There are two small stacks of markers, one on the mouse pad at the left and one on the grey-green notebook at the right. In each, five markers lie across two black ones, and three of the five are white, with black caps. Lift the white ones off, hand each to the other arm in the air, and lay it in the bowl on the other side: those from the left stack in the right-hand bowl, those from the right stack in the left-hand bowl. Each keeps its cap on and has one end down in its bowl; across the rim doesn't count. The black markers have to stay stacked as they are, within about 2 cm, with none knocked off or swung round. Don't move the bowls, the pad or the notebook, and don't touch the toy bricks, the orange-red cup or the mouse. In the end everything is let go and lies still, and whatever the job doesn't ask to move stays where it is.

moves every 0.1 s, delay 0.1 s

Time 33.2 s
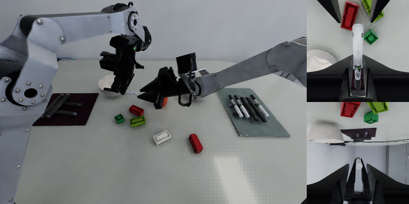C546 R486580340408536517481499402034 L470582342479598504479500402013

R495501501 L509499498500497500490
R494501501 L510500499
R495500500501498501500 L508500499500499499490
R497500500 L505500499
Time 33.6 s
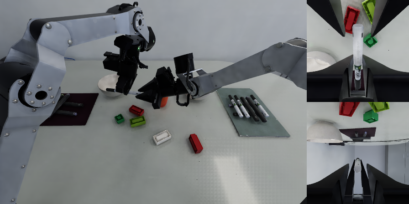C546 R484580340408536516482499402034 L473582341478598503482500402013

L503499499
L502499499
L502499499
hold
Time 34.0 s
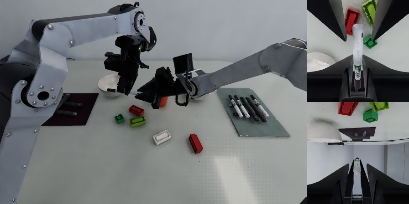C546 R483580340408535516483499401034 L474582341479598503483500402013

hold
hold
hold
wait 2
R500500500500500500472
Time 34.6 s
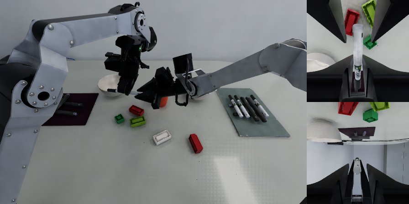C546 R483580340407535515484499401034 L474582341479598503483500402013

R500500500500500500472
R500500500500500500483
R500500500499501500494
R500500500499501500494
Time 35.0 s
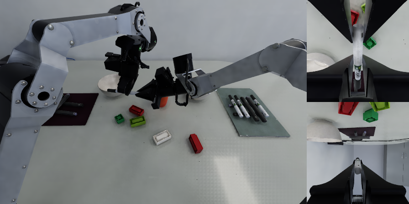C546 R483580340407535515484500401013 L474582341479598503483499402013

R500500500500500500494
L500499501500500500514
L500499501500500500512
L500491501501500500509
L499485499501500500500
R506500500500502499490 L500485499502508502500
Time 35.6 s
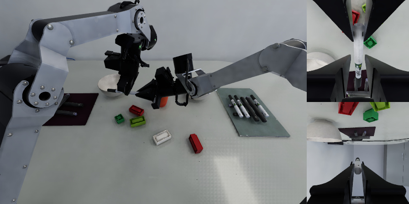C546 R483580340407535515484500401013 L474580341479598503483500402024

R512499501499503498490 L500488499502515504500
R524497502499506497490 L500492497501517506500
R535494504500508495490 L499495496501517506500
R540494504499510494490 L500498497502518506500
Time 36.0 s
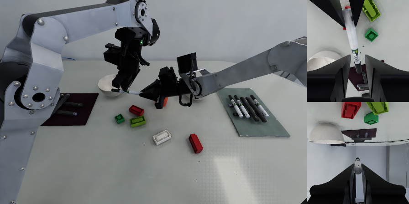C546 R489580341409538519479499402013 L474576341475596510464500407024

R540493504499510494490 L499498496502518505500
R540493503499509494490 L499498495502518505500
R540493503499510494490 L498498495503518505500
R540493504498510494490 L499499496504518505505
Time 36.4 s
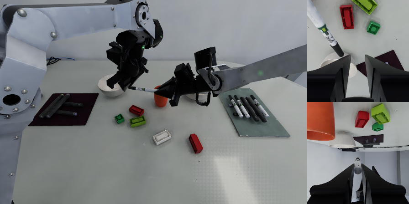C546 R504579342416545529467499406013 L474575340472594520441500419024

R539493503498510494490 L499499495504518504505
R540493505498510494490 L499499495504518504500
R540493504498510495490 L498499495504518504500
R540493505498510495490 L498500495504518504500
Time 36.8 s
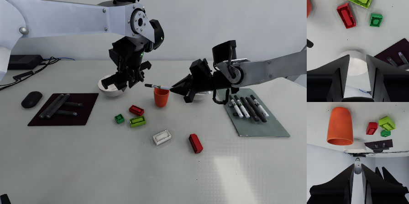C546 R518577344424553538454498411013 L474574340474591533422500437028

R540494505497510494490 L498501495505518504500
R539493506497511494490 L498501495505518503500
R539492508497511494490 L498500494505518502500
R539490509498510494490 L498500494505518502505
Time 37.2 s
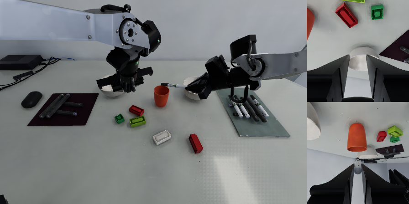C546 R533576345434561545442497418013 L474574339480587545409500460028

R539491509498510494490 L498500494506518502505
R539492509497511495490 L498501495506517501500
R539492510496511495490 L498502495505517501500
R536497510495514493490 L497502495505518500500
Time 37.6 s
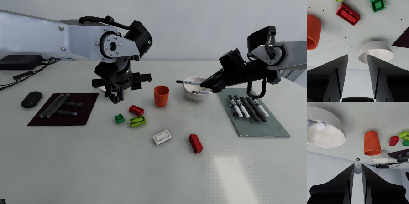C546 R548575348445568550431498427013 L474574338491582556401499485033

R533502511494516492490 L497502495505518500500
R521512509491517493490 L495501495506517500500
R513518508490517494490 L497501496506517499500
R502524507490516494490 L497502496505517499500
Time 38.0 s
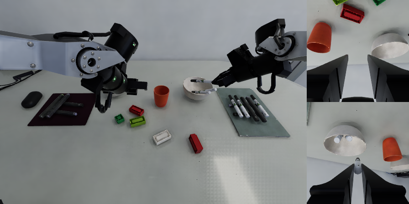C546 R560576351465577553416499446013 L475574337507577563401499512033

R495527506490515495490 L496502496505516499500
R493518504494508497490 L495502497503509499500
R493515504495506498490 L496502497502506499505
R494513505495507498490 L498501498502507499505
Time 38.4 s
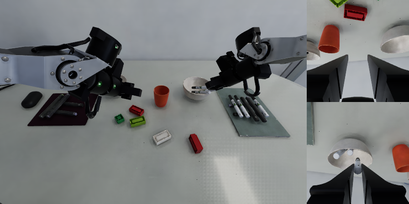C546 R559585353478584549408498462013 L475574336520573565405499530034

R493513504495506498490 L498501499502507499500
R494513502496505498490 L497501499502506499500
R496511502497505498490 L497501499501505499500
R497507502498503499490 L497501499
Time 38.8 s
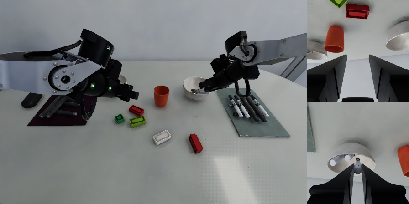C546 R558589354484587546405499470013 L475574335527571565408500539037

R496505502498502499490 L498501500501502500500
R497506502498503499490 L499501500501503500500
R496507502497503499490 L499501499501503500500
R497508501497503499490 L498501499501503499500
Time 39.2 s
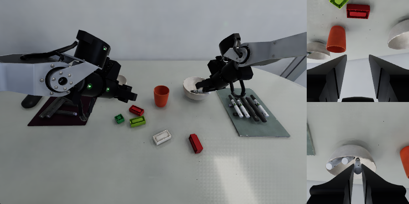C546 R556591355487588545403499474013 L475574335530570564410499543037

R498504501
R499502500 L497501500
hold
hold
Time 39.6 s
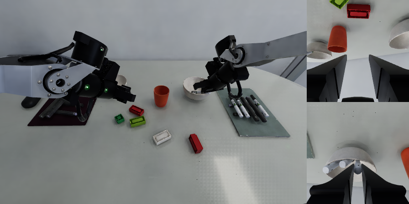C546 R556593355488589543403499476013 L475575335532570564411500545037

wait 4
R500500500500500500514
R500500500500500500514
R500500500500500500511
hold
hold
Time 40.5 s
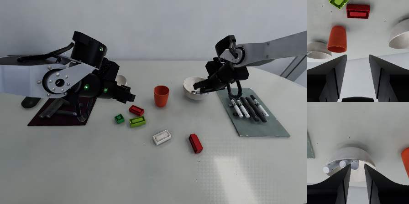C546 R556593355488589543403499476025 L474575335532570564411500545037

hold
hold
R500493498
R501487496
R509477493499501499500
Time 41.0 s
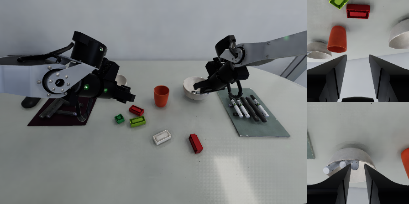C546 R556593355489590542403499476025 L474575335532570564411500545037

R517469492499502499500
R527474494498505499500
R534482496497506499500
R536493496496506499500
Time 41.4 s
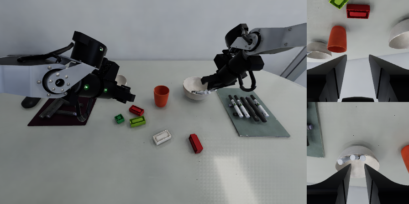C546 R562585351491592539402499481025 L474575335532570564411500545037

R536498496495506499500
R536501496495507500500
R536503497494507500500
R535506497494506500500
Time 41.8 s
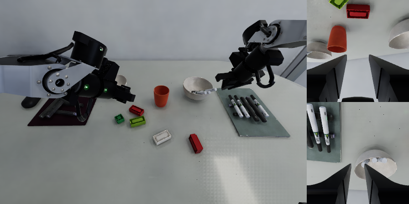C546 R576583349496594533401499490025 L474575335532570564411500545037

R534508498494506500500
R533513497494506500500
R532517497494506500500
R527523497495505500500
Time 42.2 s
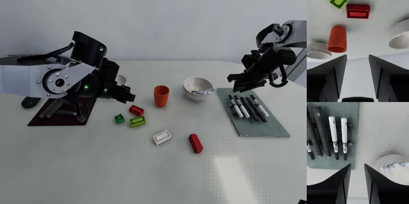C546 R588587348499596526400499498025 L474575335532570564411500545037

R521524498496504500500
R514519499497502500500
R508518498
R505517499
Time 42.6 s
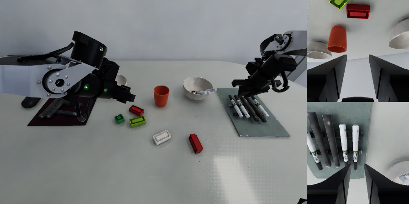C546 R595594348500598522400499503025 L474575335532570564411500545037

R503516498499501500500
R503515498
R503512498
R503509498
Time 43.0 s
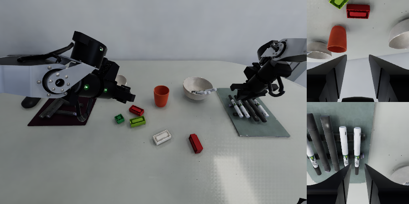C546 R596599348500598522400499503025 L474575335532570564411500545037

R502509498
R502509499
R501510498
R501508498
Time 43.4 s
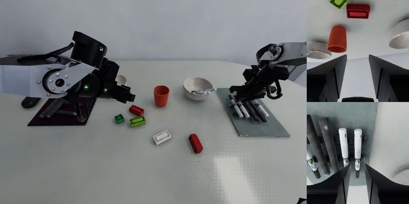C546 R596601348500598522400499503025 L474575335532570564411500545037

R501505498
R501503499
R501502499
R501502499
R501502499
R502501499
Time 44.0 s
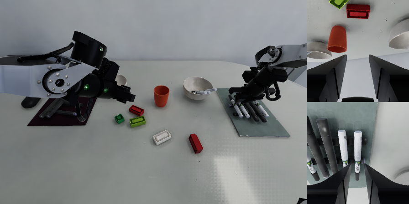C546 R596603347500598521400499503025 L474575335532570564411500545037

hold
hold
hold
hold
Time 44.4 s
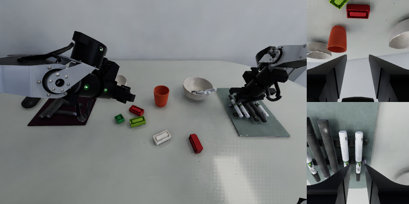C546 R597603347500598521400499504025 L474575335532570564411500545037

R498505500 L501500500
R498509500 L502500500501501500500
R498515499 L505500501501503500500
R498518499 L507501501502505499500
R498516499 L510501501502507498500
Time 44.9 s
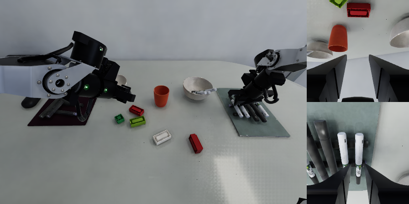C546 R597606347500598522400499504025 L475574335534569564412499547037

R498513498 L511503501502508499500
R499506499499500500491 L511505501503508499500
R499502500499500500491 L512505501503508498500
R499500500500500500484 L512505501502508498500
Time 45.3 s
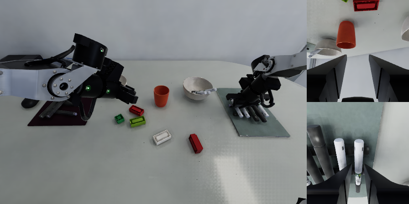C546 R597610347500598521400499504020 L480574336543565563418499557037

R499500500500500500488 L512505501502509498500
R499499501500500500493 L512504502503509498500
R499498501500500500494 L511505502502508498500
R499491501500500500494 L512505502502508498500
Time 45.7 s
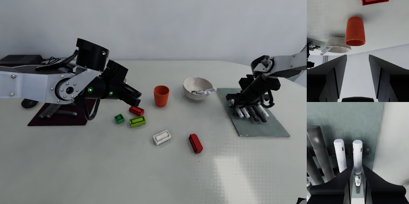C546 R597611347500598521400499504013 L485575336553560559426499567037

R499483500 L512505502502508498500
R498471501501502500490 L511504502502508497500
R497459503502503500490 L509503502502507498500
R496459504502502499490 L507503502501505498500
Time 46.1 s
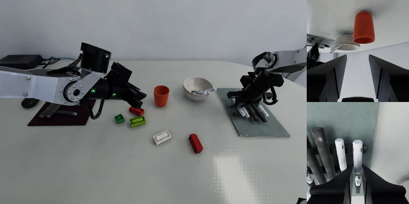C546 R596605345499598518400498505013 L490576336562557555434499575037

R491461504503506499490 L508503502501505498500
R484464501502511500490 L509503502502506498500
R482468500502509500490 L508502502502506498500
R478471500502511499490 L509502503502506498500
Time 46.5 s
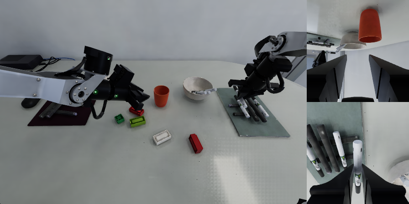C546 R592593345502598519401498516013 L493577336568554550440500580037

R473474499501516499490 L511502503502508497500
R467479498501518500490 L513502503502509497500
R466483498502518500490 L513503504501508497500
R467488497501518499490 L514502504502508497500
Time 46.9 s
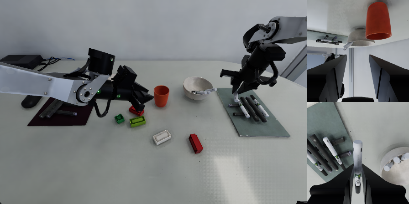C546 R581585345507598518408499540013 L498577336575550544450500587037

R466491497501518499490 L514503504502508497500
R466494497501518500490 L514503503502509497500
R466496497500518500490 L514503503501509496500
R467497497500518500490 L514502504501508496500
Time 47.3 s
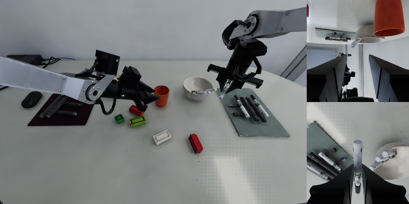C546 R569582343512598517424499564013 L503578336582545535461499592037

R466499497500518500490 L514503505502508497500
R466499497500518500490 L515503504502509497500
R466499497499518499490 L516503503501509496500
R465499497499518499490 L517503504501509496500
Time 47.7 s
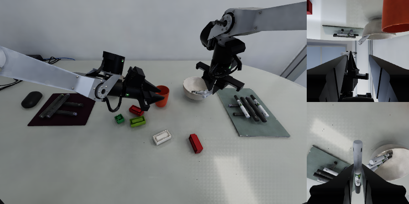C546 R556582341517598512445499583013 L509579337588540525472499596037

R465500498500518500490 L518503504501509496500
R465500498500517500490 L518503504501508497500
R467500498500515500490 L517503503501507497500
R476500499500510500490 L513502502500505498500
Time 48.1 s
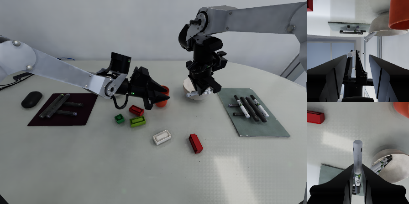C546 R543582340519598507469499595013 L514579338592535516483499599037

R481500499500507500490 L509502501
R484499499500508500490 L507501501
R484499499500507500490 L506501500500502499500
R485500499500505500490 L505501500
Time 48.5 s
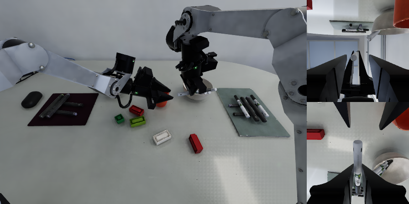C546 R535582339521598505481499598013 L517580338593534513487499599037

R488500499500504500490 L504501501
R492500499 L504500501
R493499500500502501490 L504500500
R492499499 L504500500
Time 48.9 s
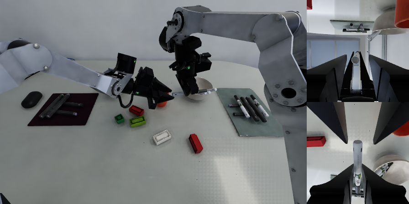C546 R531582339521598504486499599013 L518580339593533512488500599037

R491499499500502501490 L504500500
R491500499499502500490 L504500500
R494500500 L503501500
R497500500 L502501500
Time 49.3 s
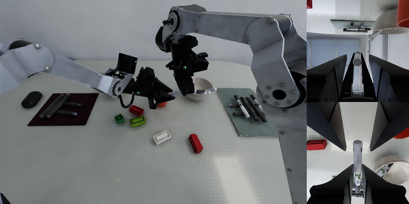C546 R529581339522598504489499599013 L519580338594533511488500599037

hold
hold
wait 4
L500500501500501500468
L500500500500501500468
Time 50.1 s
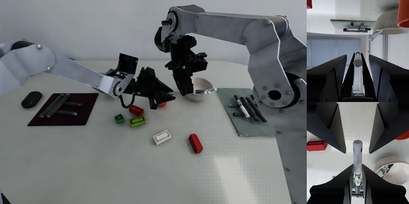C546 R528581339522598503489499599013 L519580338594533511488500599031

L500500500500500500481
L499500500500500500494
L499500500500500500494
L500500500500500500494
